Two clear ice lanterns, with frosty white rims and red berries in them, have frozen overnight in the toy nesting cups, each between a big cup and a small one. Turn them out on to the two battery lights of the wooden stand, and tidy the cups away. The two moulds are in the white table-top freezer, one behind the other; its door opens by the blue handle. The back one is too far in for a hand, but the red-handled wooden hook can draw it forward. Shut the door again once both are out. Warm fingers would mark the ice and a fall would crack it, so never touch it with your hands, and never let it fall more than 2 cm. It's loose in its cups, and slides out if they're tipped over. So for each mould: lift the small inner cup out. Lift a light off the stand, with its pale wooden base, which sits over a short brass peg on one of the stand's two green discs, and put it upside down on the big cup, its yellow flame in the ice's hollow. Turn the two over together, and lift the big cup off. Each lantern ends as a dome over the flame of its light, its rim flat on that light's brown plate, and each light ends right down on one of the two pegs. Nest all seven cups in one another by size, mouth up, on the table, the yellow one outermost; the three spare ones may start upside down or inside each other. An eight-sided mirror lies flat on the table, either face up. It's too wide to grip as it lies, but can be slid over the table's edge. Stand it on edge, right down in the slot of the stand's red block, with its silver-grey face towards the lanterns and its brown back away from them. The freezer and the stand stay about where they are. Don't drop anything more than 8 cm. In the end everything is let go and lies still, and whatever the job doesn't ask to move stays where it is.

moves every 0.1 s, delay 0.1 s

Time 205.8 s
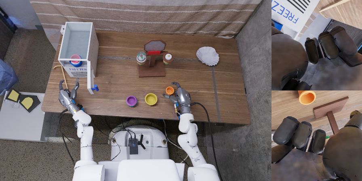C568 R554764354446570547435500424083e596749214 L395766373520534592402503520088e439754227

L507475537518509498500
L506485530510506499500
L505495521504503500500
L504499514
L504500511
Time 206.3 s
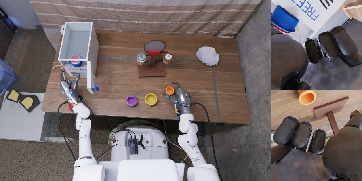C568 R554764354446570547435500424083e596749214 L398760386529518594404501529090e437754241

L503498510
L503499509
L503500508501501501500
L503500508
L502500506
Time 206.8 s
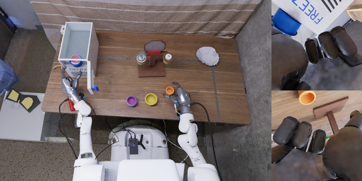C568 R554764354446570547435500424083e596749214 L399760389529517594404501529090e437754244

L501499504
hold
hold
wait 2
L503499511501501500500
L505499520501502500500
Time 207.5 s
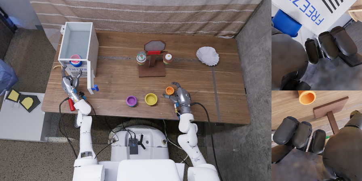C568 R554764354446570547435500424083e596749214 L399760391530516594405500530090e436753247

L505498519
L505498516
L505499514
L505499514
L504499512
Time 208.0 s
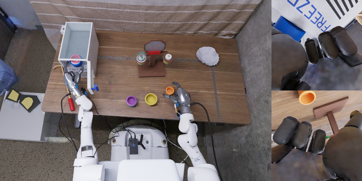C568 R554764354446570547435500424083e596749214 L401759399531516594405500531090e437752254

L503500509
L503500507
L503500507
L504500508
L504500508
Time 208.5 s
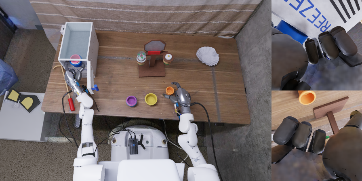C568 R554764354446570547435500424083e596749214 L402759403531516594405500531090e437751258

L503500505
L501500502
L501500500501500500460
L501501500501500500460
L501501500500500500480
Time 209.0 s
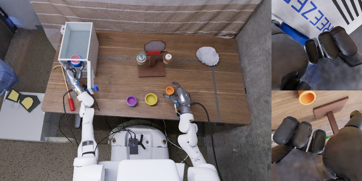C568 R554764354446570547435500424083e596749214 L403759404531515594405499531064e437751260

L501501500499500500487
L501501500500500500487
L501501500500500500487
hold
hold
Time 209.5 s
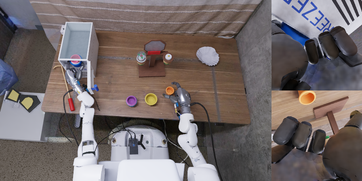C568 R554764354446570547435500424083e597749216 L403759404531515594405500531064e437751260

hold
hold
R489490505499493498500 L500498496
R478481509499486496500 L500495492
R484479510501490497500 L499495493
R485478510501490497500 L498495482
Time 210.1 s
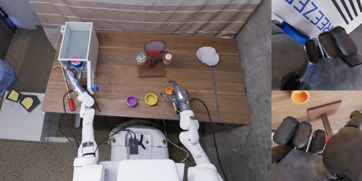C568 R548759356443573537446500416083e601748223 L404759401531517594405500531064e438752255

R480478510500487496500 L498495470
R484478511501490496500 L498496472
R484478512501490496500 L498497473
R477478511499487496500 L499495470
R481477512500489496500 L498495472
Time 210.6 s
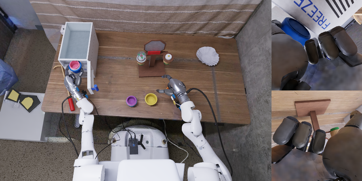C568 R539751360441577525463501407083e606746236 L403758389531516594405500531064e437754244

R481477512501489496500 L497490475501506500490
R476477512500487496500 L496484475501511500490
R480479511500490497500 L493482478502509502490
R480478512500489496500 L493480480502511502490
R476478511500486495500 L495478482501515501490
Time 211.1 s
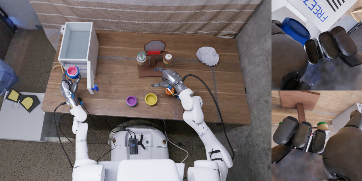C568 R528741365442581512482501402083e608741254 L403755379545516588411502546064e431753232

R482480512501490496500 L493478485502511502490
R480481512500489496500 L492477484502512502490
R473480511499484495500 L495475482501517501490
R471476514500483495500 L496470477501518502490
R472478515500483495500 L501469474501517502490
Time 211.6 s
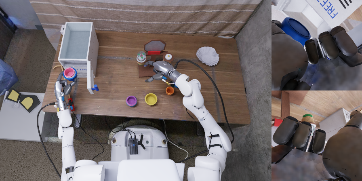C568 R514730370448585495511501401083e606734273 L401744369570516570429502570064e420747224

R483488509500490497500 L514473476501511501490
R496495506500497498500 L522476479502505502490
L526481482502503501490
L525482482501503500490
L527481481e500491475
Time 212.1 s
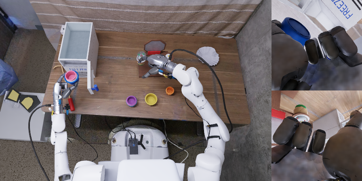C568 R512728372450586492516500401083e604729282 L412736360576516563436501577064e416743214

L526481482502502500490
L528483483501503501490
L530485483
L529484484502502500490
L530486484
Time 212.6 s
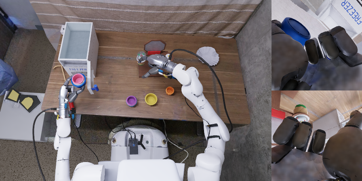C568 R512728372451587492517500401083e604729282 L425730352577516561438500578064e418740204

L533488485
L532489486501502500490
L533492489501500500490
L535495491501498500490
L535496492501498499490
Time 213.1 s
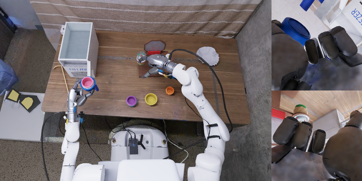C568 R512728372451587492517500401083e604729282 L439729347577517562437500578064e423740198

L535500496501497499490
L535504500501496499490
L534504502501497498490
L533505506501497498490
L532507510502496499490
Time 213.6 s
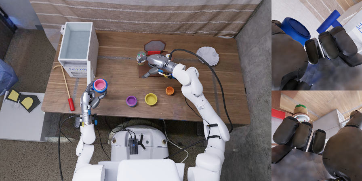C568 R512728372451587492516500401083e604729282 L454733347572518567432500573064e431742197

L530507510502496499490
L529510513501497499490
L530510516501497499490
L528509515501497499490
L528507515502497498490
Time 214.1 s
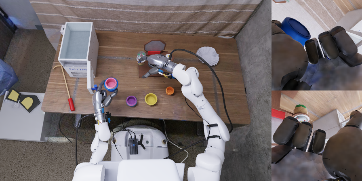C568 R512728372451587492516500401083e604729282 L469740353567518572427500568064e441748203

L529508517502497499490
L528507517501497499490
L529506517501497499490
L531505517501497499490
L529505516
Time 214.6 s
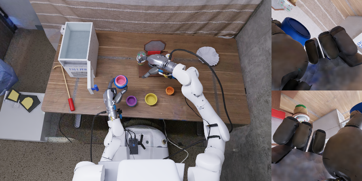C568 R512728372451587492516500401083e604729282 L484747361562518576423501563064e452752213

L530502516501498499490
L530502516502497500490
L530500514
L518499509501499499490
L513497508
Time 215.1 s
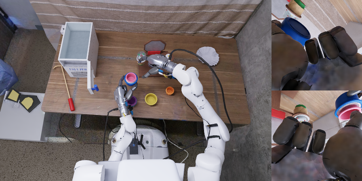C568 R512728372451587492517500401083e604729282 L495750366560517578421501561064e459754220

Re500501499 L508496505e502501509
L510497505
L510497506502499500490
Re500500499 L507497505e502501509
L506496504
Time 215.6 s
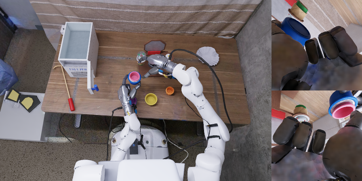C568 R512728372451587492517500401083e604729282 L500751369559517579420501560064e461755224

Re500500499 L503496502e498501506
L505497503501499500490
L505497504
L507497504
Re500500499 L504496502e499501505
